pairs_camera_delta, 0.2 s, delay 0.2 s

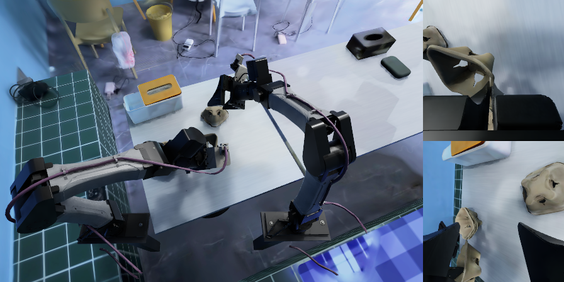R 24 -136 864, -76 -5 64, 64 2 76, 86. L -27 61 792, 58 4 81, 10 99 -12, 1. Camera 858, 1 -49 -87

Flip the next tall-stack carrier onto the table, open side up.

R: position x=-6 y=-21 z=+38 rotation rx=+10.2 ry=+12.1 rz=-16.1 grip=+1 | L: position x=+7 y=+30 z=+13 rotation rx=+3.9 ry=-17.5 rz=+9.9 grip=-1
